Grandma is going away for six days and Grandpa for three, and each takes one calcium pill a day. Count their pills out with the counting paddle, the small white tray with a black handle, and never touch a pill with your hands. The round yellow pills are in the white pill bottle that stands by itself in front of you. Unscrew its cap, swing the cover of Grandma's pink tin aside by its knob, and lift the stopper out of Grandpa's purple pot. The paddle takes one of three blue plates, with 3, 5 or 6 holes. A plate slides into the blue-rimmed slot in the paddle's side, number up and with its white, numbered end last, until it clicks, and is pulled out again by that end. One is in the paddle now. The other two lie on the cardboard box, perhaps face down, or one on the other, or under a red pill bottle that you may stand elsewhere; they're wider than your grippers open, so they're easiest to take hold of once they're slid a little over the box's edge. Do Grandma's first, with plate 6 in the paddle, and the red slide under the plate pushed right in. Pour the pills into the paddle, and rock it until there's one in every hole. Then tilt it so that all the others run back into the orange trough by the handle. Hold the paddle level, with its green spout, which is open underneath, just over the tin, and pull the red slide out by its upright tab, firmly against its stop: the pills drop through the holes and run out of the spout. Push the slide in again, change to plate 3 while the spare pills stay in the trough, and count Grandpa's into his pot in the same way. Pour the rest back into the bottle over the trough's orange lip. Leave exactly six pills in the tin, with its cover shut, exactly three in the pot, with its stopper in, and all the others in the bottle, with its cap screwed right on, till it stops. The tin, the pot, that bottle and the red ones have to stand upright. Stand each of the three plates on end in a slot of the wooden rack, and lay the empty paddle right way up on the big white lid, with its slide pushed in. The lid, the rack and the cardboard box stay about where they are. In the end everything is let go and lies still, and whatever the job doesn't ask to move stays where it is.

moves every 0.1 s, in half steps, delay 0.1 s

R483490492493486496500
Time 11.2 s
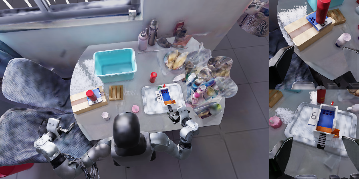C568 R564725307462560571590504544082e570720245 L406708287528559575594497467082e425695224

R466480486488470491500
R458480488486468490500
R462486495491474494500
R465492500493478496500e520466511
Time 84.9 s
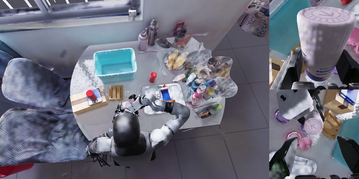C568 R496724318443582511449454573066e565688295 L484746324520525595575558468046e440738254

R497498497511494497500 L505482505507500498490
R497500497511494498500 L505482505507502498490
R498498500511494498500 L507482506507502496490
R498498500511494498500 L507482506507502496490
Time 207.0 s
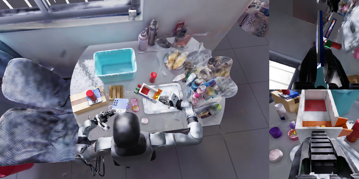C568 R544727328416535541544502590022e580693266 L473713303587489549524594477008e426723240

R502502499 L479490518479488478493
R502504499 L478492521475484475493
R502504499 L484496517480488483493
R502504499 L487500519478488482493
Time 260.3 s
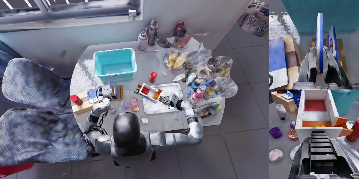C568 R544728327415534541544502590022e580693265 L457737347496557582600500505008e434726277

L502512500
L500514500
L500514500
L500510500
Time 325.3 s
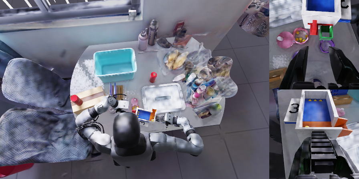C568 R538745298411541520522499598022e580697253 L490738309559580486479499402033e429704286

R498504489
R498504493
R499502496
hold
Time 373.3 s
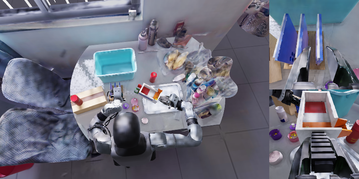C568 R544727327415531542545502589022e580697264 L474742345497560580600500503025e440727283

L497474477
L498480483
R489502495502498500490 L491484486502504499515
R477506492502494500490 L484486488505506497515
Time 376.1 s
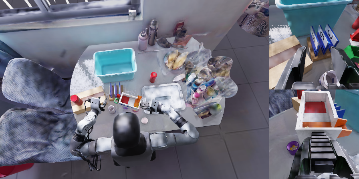C568 R511730317408529526528503596022e578703267 L450723327527541587596494473039e421718249

R462500480501494502490 L471486485503504505500
R462500480501494502490 L471486483
R462500480 L469488482501504502500
R462500480500494500490 L469488482501504502500
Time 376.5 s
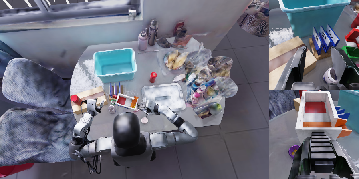C568 R506730315407529524526502597022e578705269 L447720324529539587595496470039e421717245

R462500480500494500490 L469488482501504502500
R462498480500494502490 L471488483501502504500
R462500478500494502490 L472488481499502504500
R462500478501494502490 L472488481
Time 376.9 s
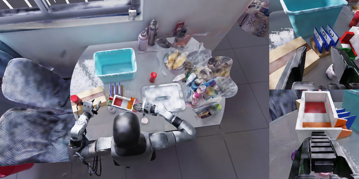C568 R500730313407529523524502597022e577707271 L443718321532538587594497467039e421716242

R460500478502492500490 L472488481500502502500
R460498478501492502490 L474486481
R462498478500494502490 L472488479499502504500
R462500478500494502490 L474488479
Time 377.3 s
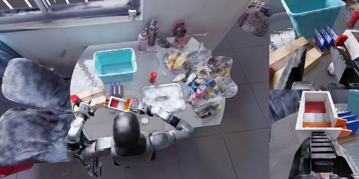C568 R495729311406528520522502598022e575710274 L439715317534537587593498464039e422715239

R462498478502494500490 L472488479
R461498476502492500490 L474488479498502501500
R463500476502492500490 L474488479
R463500476501492502490 L474486479
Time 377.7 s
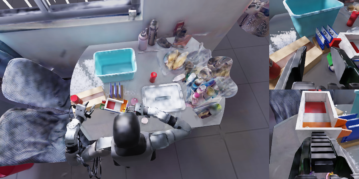C568 R489729309406528519520503598022e572713277 L436712314535537586593499463039e422714237

R463500476501492502490 L476486480
R461498474501492502490 L476484480
R461498474503492503490 L478486480497500503500
R461498474503492503490 L479484478
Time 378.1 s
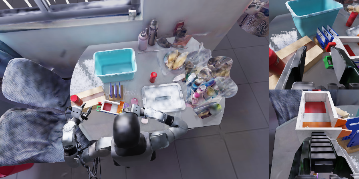C568 R484730307405528516518503598022e569716280 L433709311535537586593500462039e422712235

R463498475503492503490 L477486478
R463498475504492501490 L478486480
R463500475501490502490 L482492487
R463502475501490502490 L489498493
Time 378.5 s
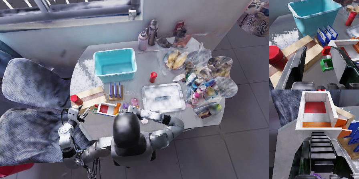C568 R478730304405528514515503599022e565719283 L430706307535537586592501462039e422711233

R465502475501490502490 L493502496
R466504477501490502490 L494506499
R468502478501490502490 L494506499
R470502478501492502490 L496506499
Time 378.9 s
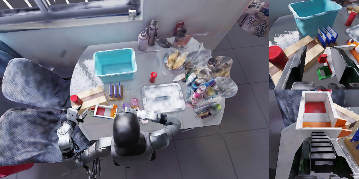C568 R473731302404528509511504599022e561722285 L429705307535536586592501462039e422710233

R472500479503492503490 L496506499
R474498481503492503490 L496506499
R474496481503492503490 L496506499
R476496482503492503490 L496506499
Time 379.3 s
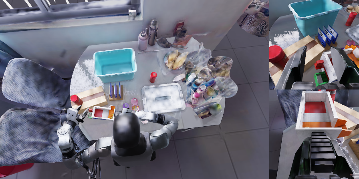C568 R470733300404528507509505599022e558723287 L429705307535537586592501462039e422710233

R481500483501492504490 L496506499
R487502486499494504490 L496506499
R491500487497494505490 L496506499
R489498485496492507490 L496504499
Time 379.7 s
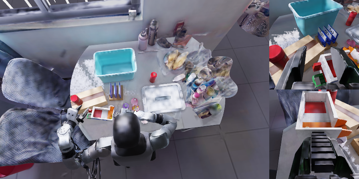C568 R469735300405529506508506599022e557724287 L429705307535537586592501462039e422710233

R489498485496494507490 L498504500
R489498485499494506490 L498504500
R489496485499494506490 L498504500
R487496485499492506490 L498504500
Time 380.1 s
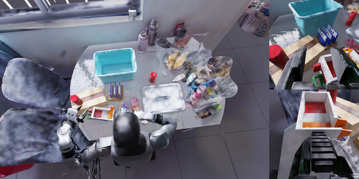C568 R469737300404529505508510599022e556725286 L429705307535537586592501462039e422710233

R487496485498492508490 L498504500
R488498483498492508490 L498504500
R490496483499494506490 L498504500
R490496483497494505490 L498504500
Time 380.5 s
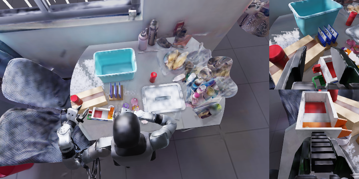C568 R468738300404529503507513599022e556725286 L429705307535537586592501462039e422710233

R488496483497492505490
R487498485497492505490
R488492483498492508490
R490488483501494506490
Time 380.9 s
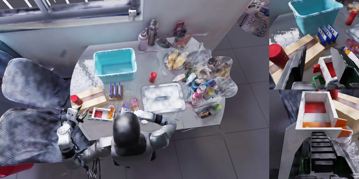C568 R468740300404529502507515599022e556726286 L429706307535538586593500462039e422710233

R490486483502494507490
R490486483502494507490
R488486483502494507490
R488486483502494507490
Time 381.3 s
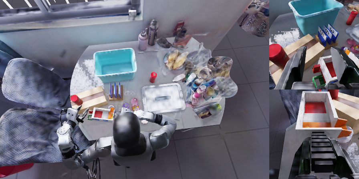C568 R468740300404529502506516598022e556726285 L429706307535538586593500462039e422710233

R490486483503494505490
R490486483503494505490
R489486485503494505490
R490488483502494507490
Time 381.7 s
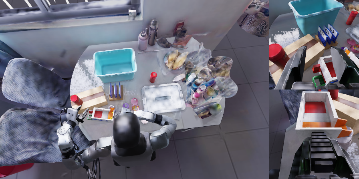C568 R468740300404529502507516598022e556726285 L429706307535538586593500462039e422710233

R489488485502494507490
R489486485502494507490
R489486485503494505490
R488486483503494505490
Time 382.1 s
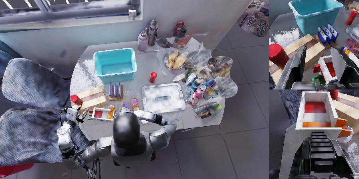C568 R468740300404528502507517598022e556726285 L429706307535538586593500462039e422710233

R490486483503494505490
R490486483503494505490
R488484483502492507490
R488486483503492505490
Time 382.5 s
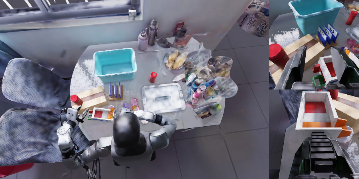C568 R468740300404529502507516598022e556726285 L429706307535538586593500462039e422710233

R489486485503494505490
R489486485503494505490
R489486485502494507490
R490486483502494507490
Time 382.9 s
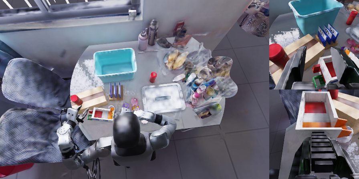C568 R468740300404529502507516598022e556726285 L429706307535538586593500462039e422710233

R490486483502494507490
R489486485502494507490
R489486485503494505490
R491488486503494505490
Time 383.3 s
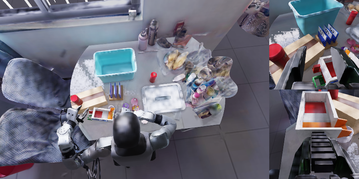C568 R468740300404529502507516598022e556726285 L429706307535538586593500462039e422710233

R493490488503496505490
R492492490501496504490
R494492492
R494492492501498502490
R492488490
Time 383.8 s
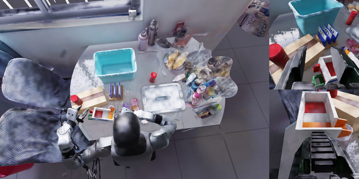C568 R469741301405530502507517598022e556726285 L429706307535538586593500462039e422710233

R491486487503496505490
R491486486502494507490
R491486487502494507490
R491484487502494507490
